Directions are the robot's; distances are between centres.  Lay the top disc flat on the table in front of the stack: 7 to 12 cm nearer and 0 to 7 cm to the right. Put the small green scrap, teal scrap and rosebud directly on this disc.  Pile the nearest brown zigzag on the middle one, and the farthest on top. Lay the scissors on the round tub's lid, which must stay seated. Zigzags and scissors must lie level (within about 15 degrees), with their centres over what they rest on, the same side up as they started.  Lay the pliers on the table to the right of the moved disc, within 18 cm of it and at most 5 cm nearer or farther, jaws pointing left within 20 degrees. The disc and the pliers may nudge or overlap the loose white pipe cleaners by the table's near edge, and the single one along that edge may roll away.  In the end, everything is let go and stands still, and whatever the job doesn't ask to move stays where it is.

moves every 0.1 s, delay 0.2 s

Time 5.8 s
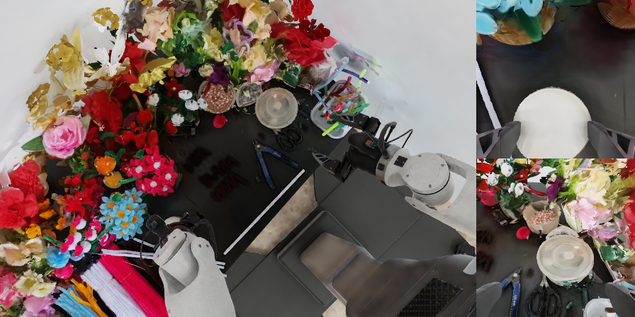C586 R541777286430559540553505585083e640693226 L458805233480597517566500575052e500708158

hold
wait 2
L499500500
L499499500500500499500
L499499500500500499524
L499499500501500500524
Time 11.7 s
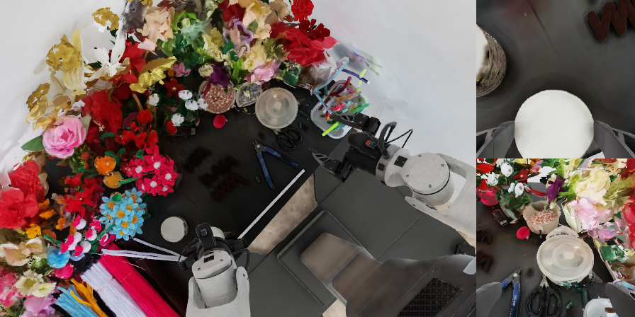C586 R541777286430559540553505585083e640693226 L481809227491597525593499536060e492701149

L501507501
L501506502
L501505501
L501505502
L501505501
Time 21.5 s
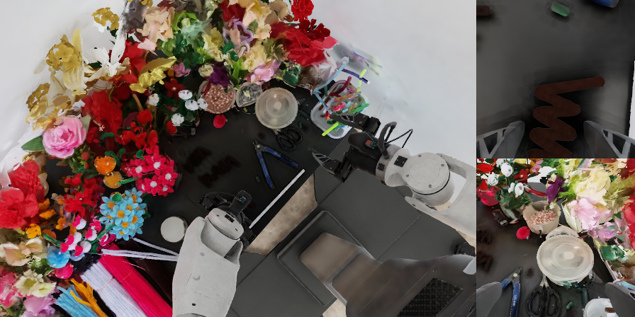C586 R541777286430559540553505585083e640693226 L494815246515597520579500439047e480696178

L499500500500500500487
L498500500500499500495
L498500500500499500495
L498500499500499500495
L499495499500500500505
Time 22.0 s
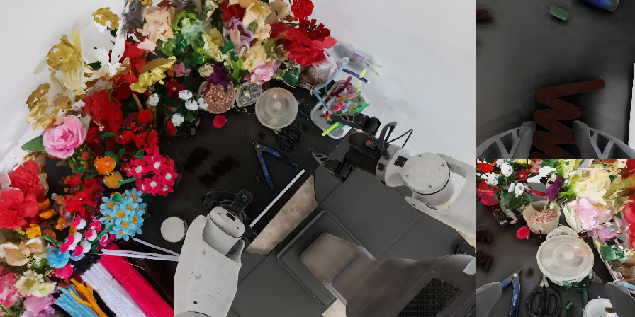C586 R541777286430559540553505585083e640693226 L494815246514597519579500439030e480696178

L500490499
L500484502
L501481502
L501487502
L502495501
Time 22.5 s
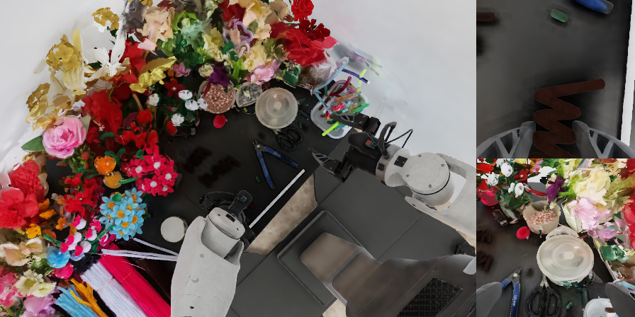C586 R541777286430559540553505585083e640693226 L493810246514597519579500439030e478695176

hold
hold
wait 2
L496499510
L492499519
L489499531
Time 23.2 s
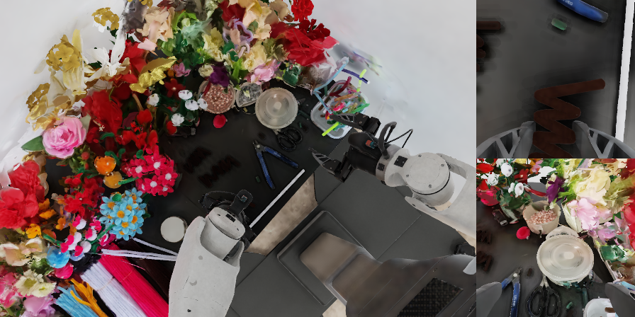C586 R541777286430559540553505585083e640693226 L493809246515597518579500439030e477694178

L487500534
L488499532
L488499526
L490500521
L492499519
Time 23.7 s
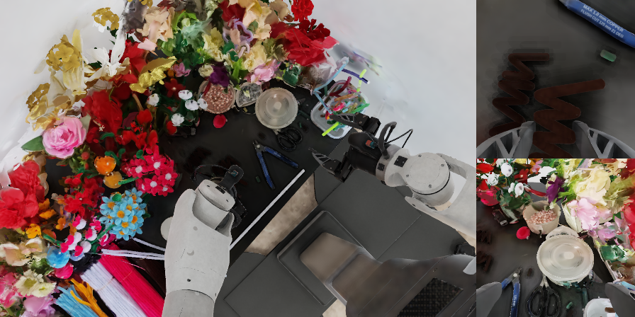C586 R541777286430559540553505585083e640693226 L488809261515597519579500439030e480694189

L494499516
L496500512
L497503508
L498505505
L500506504
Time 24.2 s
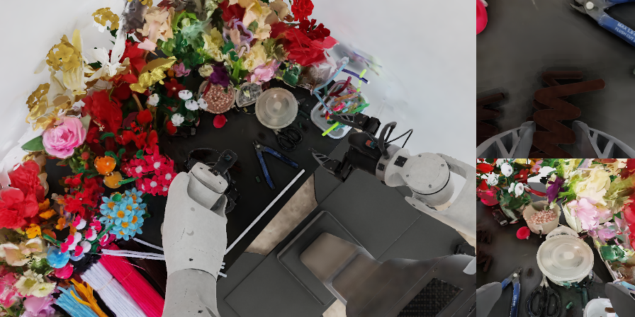C586 R541777286430559540553505585083e640693226 L485809268514597519579500439030e483694196

L501506502
L501506502
L501504501
L502504501
L502505500
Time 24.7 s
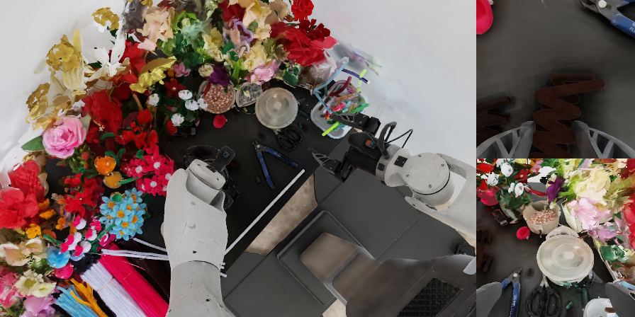C586 R541777286430559540553505585083e640693226 L484811269514597519580500440030e486695199

L502504500
L502502500500500500514
L502501501500500500514
L502501501500501500510
L502501501
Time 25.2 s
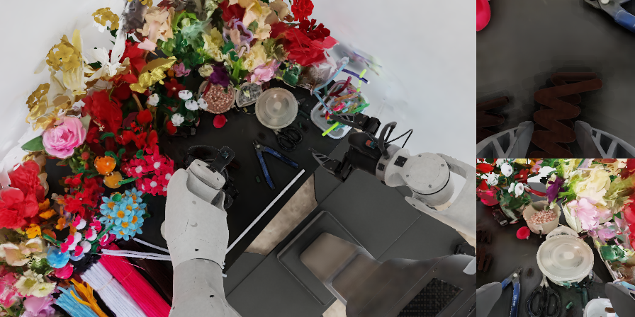C586 R541777286430559540553505585083e640693226 L484812269514597519580500440042e487695200

L502500501
hold
hold
hold
hold
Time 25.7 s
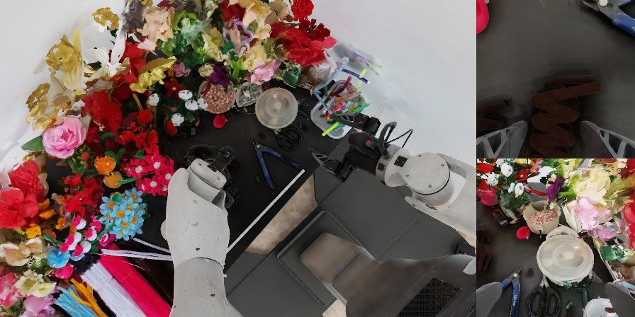C586 R541777286430559540553505585083e640693226 L484812269514597519579500439043e486695200

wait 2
L500489500
L500479500
L497476503501494500511
L498480505502489500511
L499488503503486500507
L499496501503483499500
L500499500503482499500
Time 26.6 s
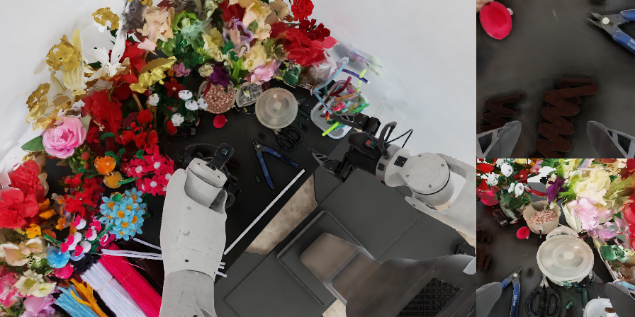C586 R541777286430559540553505585083e640693226 L483804270510597522587502450054e482694193

L498499500503482500500
L499499500503482500500
L499500500503481499500
L498500500503481499500
L497500499502482500500
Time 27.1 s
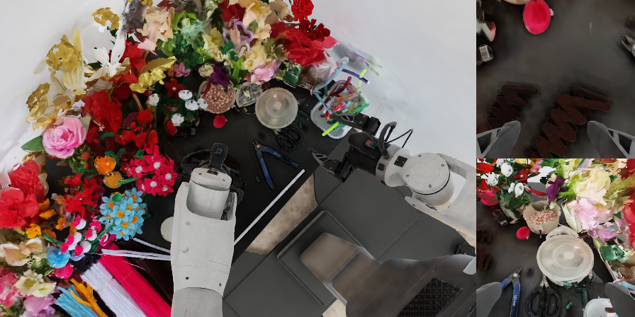C586 R541777286430559540553505585083e640693226 L482803271502595530598504481054e485699186

L497500500502482500500
L499499502503482499500
L500500502503482499500
L499500501503481500500
L500500501503481500500
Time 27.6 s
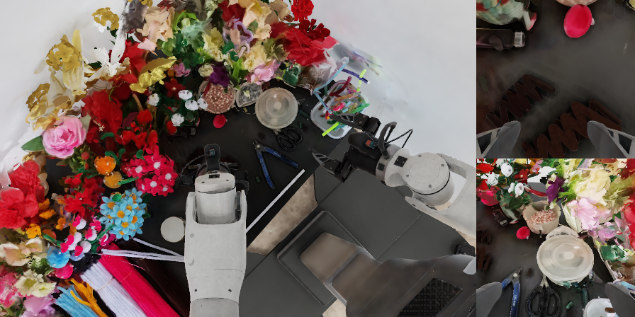C586 R541777286430559540553505585083e640693226 L480803271491594533599504514054e492705182

L499500501503482499500
L499500502503482499500
L498501501503481500500
L499502500503481500500
L498502500503482499500
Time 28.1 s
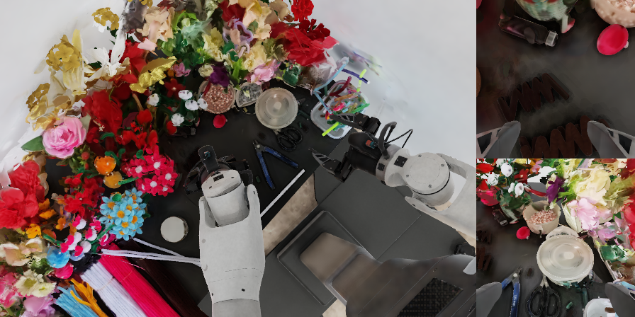C586 R541777286430559540553505585083e640693226 L479803272479592533589503546054e502710181

L499501500503482499500
L498501500502481500500
L499504501501489500500
L498506501501497499500
L494506500
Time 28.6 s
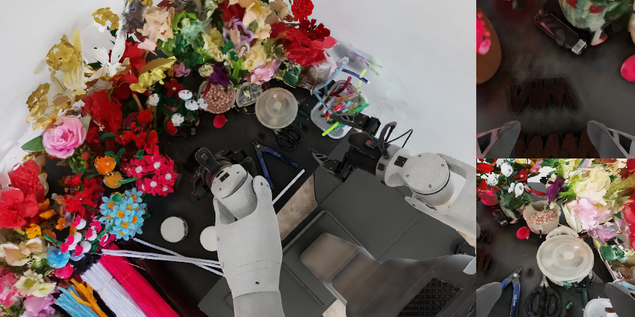C586 R541777286430559540553505585083e640693226 L479804272470591530572500570054e510712184

L494504502
L495504502
L497504503
L496504502
L497501502
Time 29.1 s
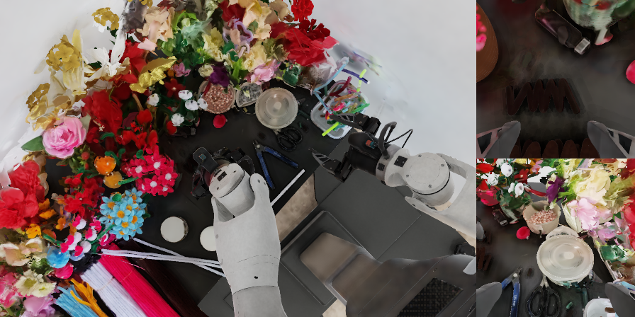C586 R541777286430559540553505585083e640693226 L477807272471591530571500570054e510711186

L497500501
L498499501
L499499501
L499499501
L499499501
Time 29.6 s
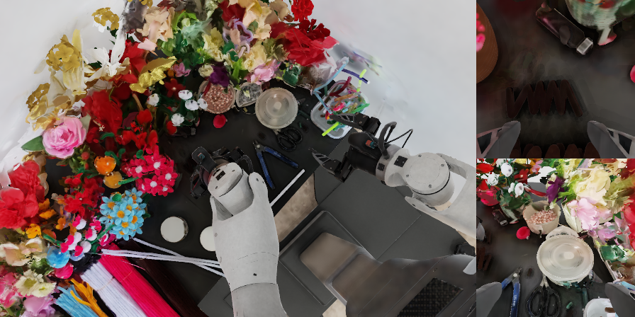C586 R541777286430559540553505585083e640693226 L476808273471591530571500570054e510711188

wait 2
L498501502
L497502503
L497504502
L497505501
L498504501
L499503501
L498503502
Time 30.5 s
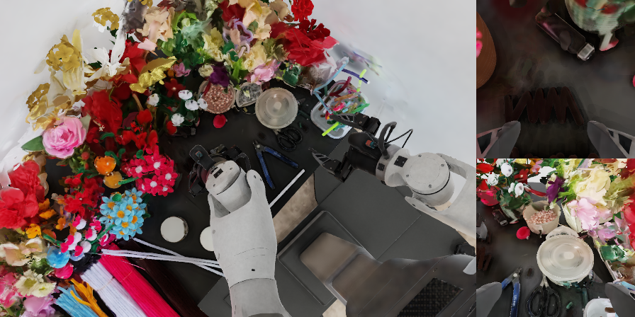C586 R541777286430559540553505585083e640693226 L475809274471591530571500570054e509710190

L497504502
L497504502500500501500
L499504500
L500505500
L499505501
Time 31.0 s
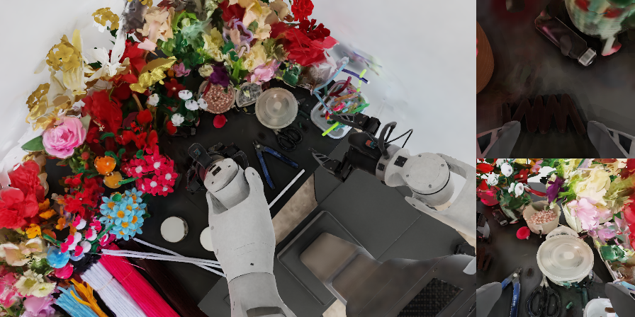C586 R541777286430559540553505585083e640693226 L474811275470590530571500570054e509709193

L498505501
L499504500
L499504500
L499505501
L499506500
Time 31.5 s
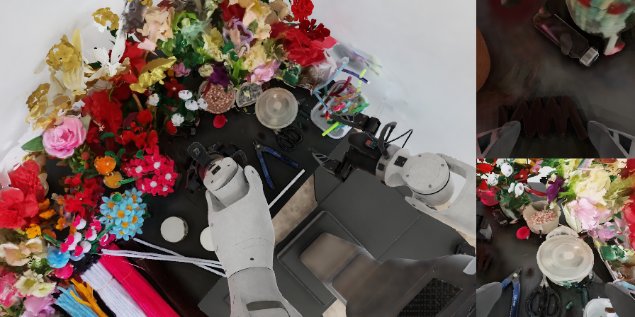C586 R541777286430559540553505585083e640693226 L473812276470590531571500570054e509708196

L499504499
L500504499
L500504500
L500504499
L500503498
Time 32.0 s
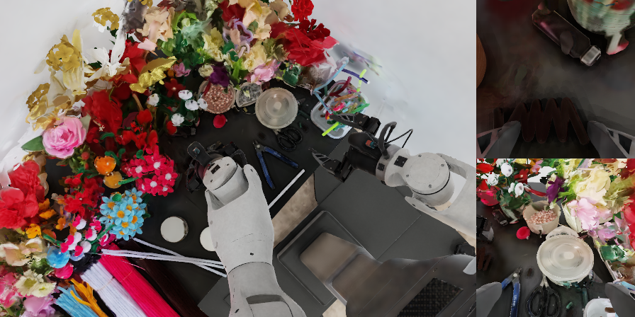C586 R541777286430559540553505585083e640693226 L473814277470590531571500570054e509707198

L500501500
hold
hold
hold
hold
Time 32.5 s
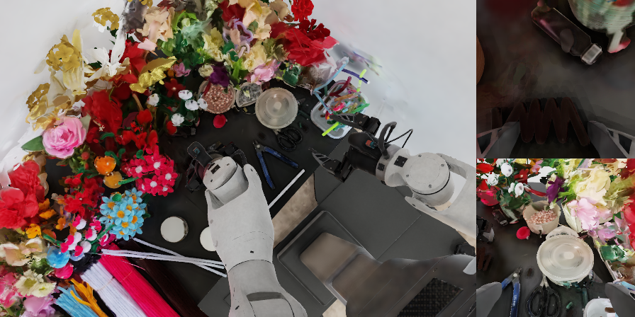C586 R541777286430559540553505585083e640693226 L473815276470590530571500570054e509707199

L502500498
L503500498
L501501497499501500483
L499502497499500500483
L498501497499500500489
L499501497499500500489
L500501497500500500489
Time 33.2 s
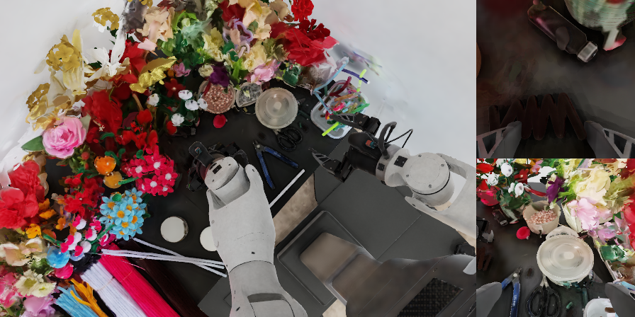C586 R541777286430559540553505585083e640693226 L474815277470590531572500570049e509708198

L499496498
L499491498
L500480501
L501472502
L501480504
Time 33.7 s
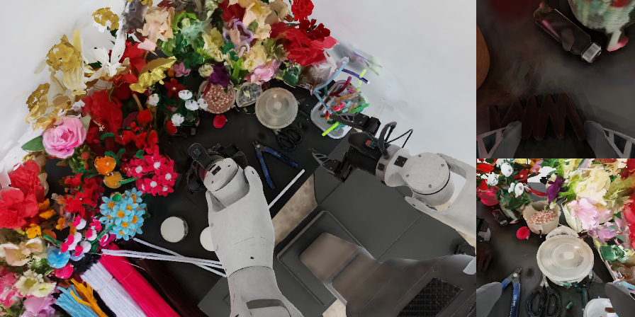C586 R541777286430559540553505585083e640693226 L473811275470591530572501570049e509709195

L502492504
hold
hold
hold
hold
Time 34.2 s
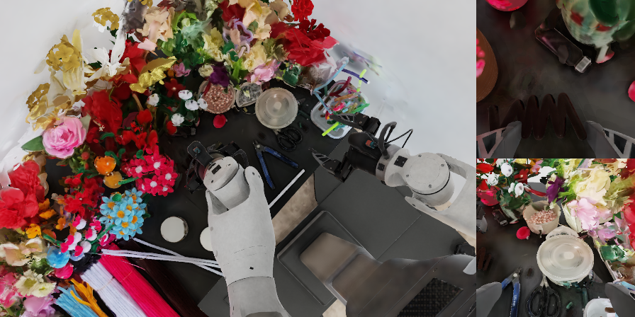C586 R541777286430559540553505585083e640693226 L474806276470590531572500570049e509711189

L509500495
L518499490
L525500487
L523498490
L519498492
L514498494
L510499495
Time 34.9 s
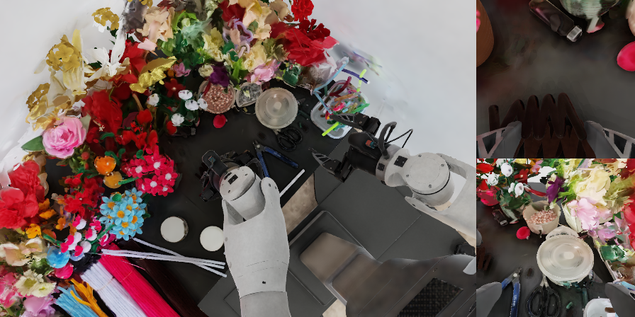C586 R541777286430559540553505585083e640693226 L483806270470590530572500570049e513713183

L507503498
L504505499
L504506499
L505505501
L504504501
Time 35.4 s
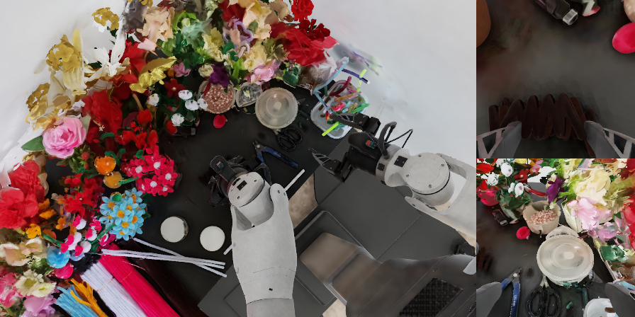C586 R541777286430559540553505585083e640693226 L486807268470590530572501570049e515713181

L503503501
L502503502
L502504502
L501502503
L501500503500500500514
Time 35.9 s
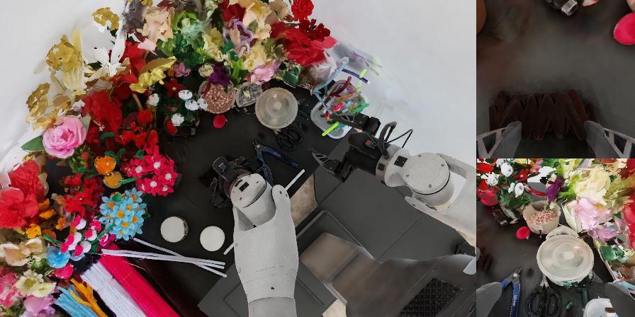C586 R541777286430559540553505585083e640693226 L487810268470591530572500570049e515713181

L501499504500500500514
L500499503500500500510
L500499502
L500499502
L501499502
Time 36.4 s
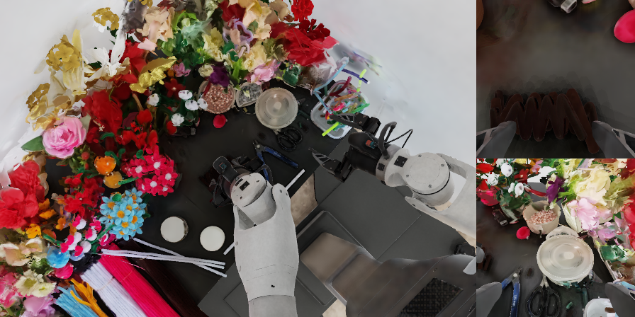C586 R541777286430559540553505585083e640693226 L487810268470591530572501570061e515713182

hold
hold
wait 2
R498508500498500497460 L500489500
R495517499496501493460 L500479499
R491523499495501490460 L497476488502500501500
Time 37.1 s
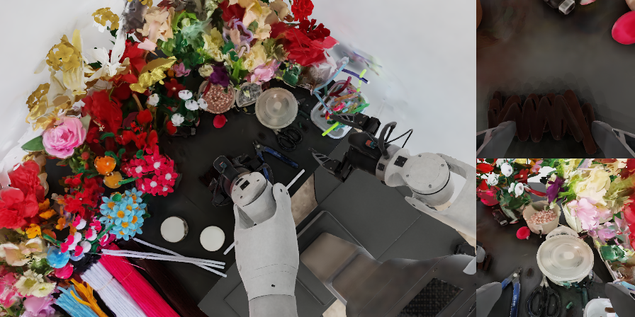C586 R541779286431561539553505585070e638694227 L487808268470591529572501570061e515713180

R489526498494501489471 L494478476503500502500
R489523500495501491483 L494483474502500502500
R489522500495501491494 L495485475503501502500
R490525499494501490500 L494487470504501503500
R489525499494501490500 L492490465503500503500
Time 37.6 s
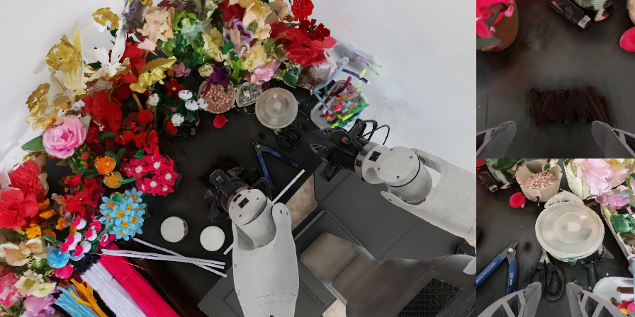C586 R538791285445577534556503583022e630701229 L485798259467589533572501569061e514713165

R489525500494501490500 L494488468504500503500
R489525500494501490500 L493488468504500503500
R489525500495501490500 L493489466503500502500e502487462
R491520500496501492500 L492488467503500503500e502485464
R492515499497501494500 L493488466504500503500
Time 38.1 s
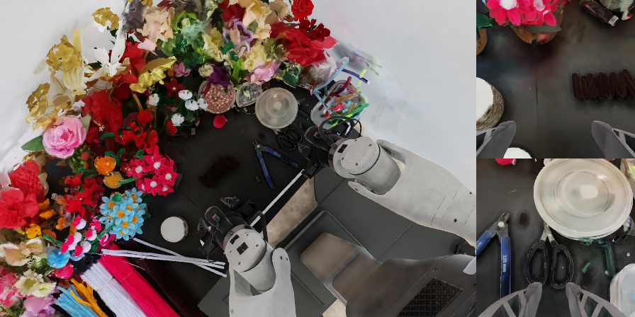C586 R534805285462589526558501582022e618709233 L481793242463585538572501569061e513708146

R494512500497500495500 L493489467503501503500
R496507499498500497500 L493488467503501503500
R498502501 L493488467504500503500
L493489466503500503500
L493489467503501503500
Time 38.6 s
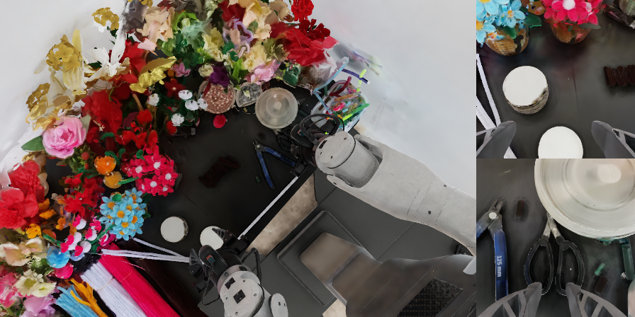C586 R532810284469592523559500581022e611712236 L476787224458580543572500570061e511698129

L493488467503501503500
L493489466503501502500
L494490469503500502500
L495492472e498477484
L498493478502501501500e500481488
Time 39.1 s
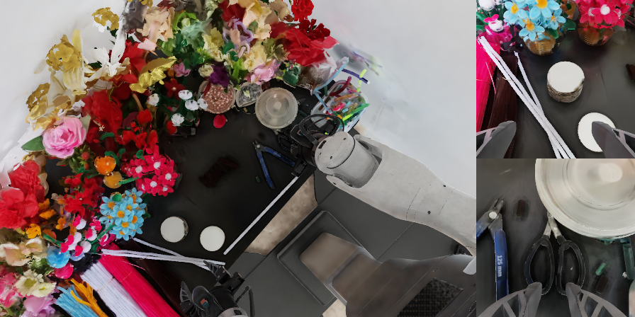C586 R532810284469592522559500581022e610712236 L472781208454575548572500569061e507685117

L497494482
L497496486501500502500
L498496489
L499497490
L499497492
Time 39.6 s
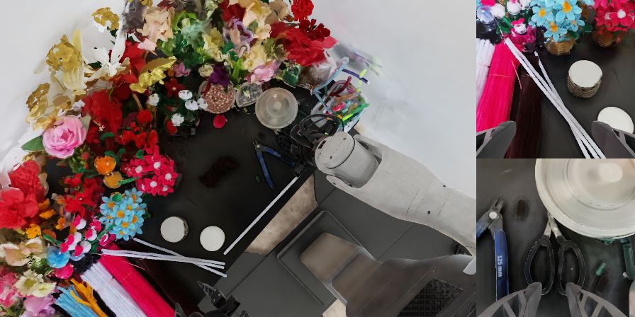C586 R532810284469592523559500581022e610712236 L471778199452573549572500569061e506677113

L500498494501501500500
L500498495
L499499494
L499499495501500501500
L499498495
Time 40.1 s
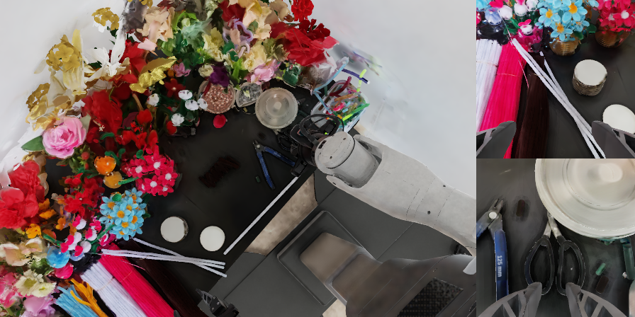C586 R532810284469592523559500581022e610712236 L470777196452572550572500569061e505673111

L500499495
L500499498
hold
hold
hold
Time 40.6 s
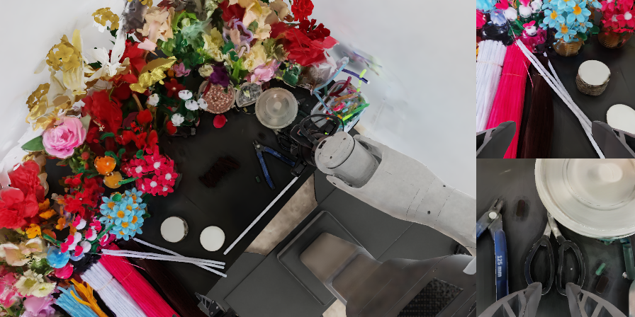C586 R532810284469592523559500581022e610712236 L469777195451571550572501569061e504672111

R499502500
R498503501
R497504502
R496503503
R496503502
R496503502500501501500
R497504502
